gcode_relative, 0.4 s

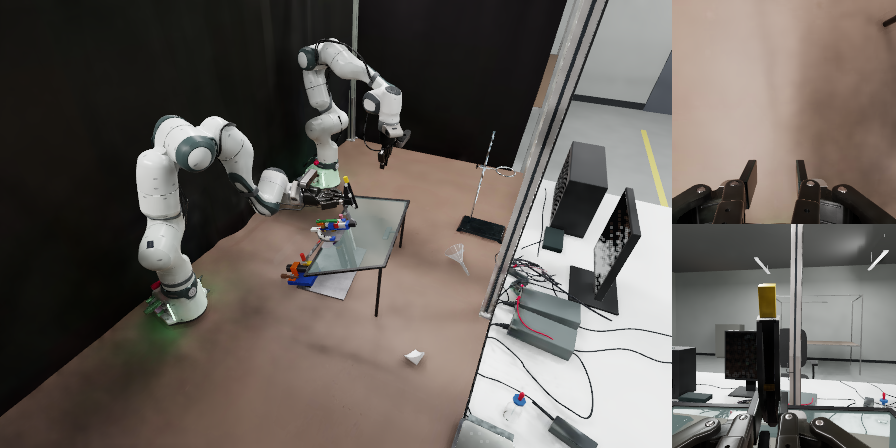R 412 -34 345, 98 18 7, 18 -98 1, 16. L 375 407 282, -5 1 -100, 4 -100 -1, 36. Camera 954 -1103 1122, -39 70 -60, 88 48 0

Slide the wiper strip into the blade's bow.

T1 G91 G1 X2.2 Y0.4 Z-6.5 A0.0 B0.0 C0.0 S0.0
T2 G91 G1 X0.0 Y0.0 Z0.0 A0.0 B0.0 C0.0 S35.5
